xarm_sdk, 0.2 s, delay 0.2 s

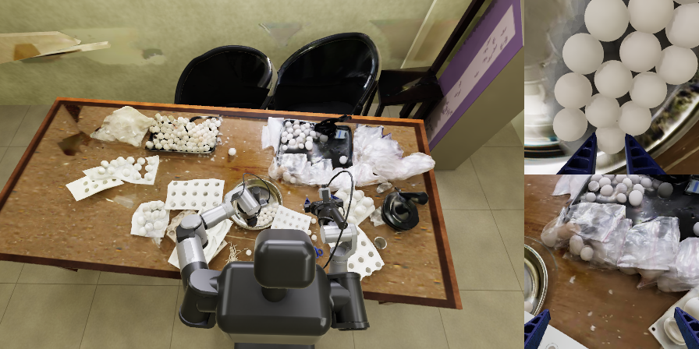R 442 -212 232, 82 13 -56, 17 -99 2, 103. L 392 121 25, 1 0 -100, -82 -58 0, 24. Camera -90 9 1426, 48 3 -88, 1 -100 -2
right.set_servo_cartesian([441.6, -212.3, 232.1, 178.3, -55.8, 11.0])
right.set_gripper_position(850)
left.set_servo_cartesian([392.0, 121.4, 24.6, -179.7, -0.4, -54.6])
left.set_gripper_position(194)

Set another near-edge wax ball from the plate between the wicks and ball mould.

left.set_servo_cartesian([391.4, 122.2, 23.5, -179.7, -0.1, -54.3])
left.set_gripper_position(141)
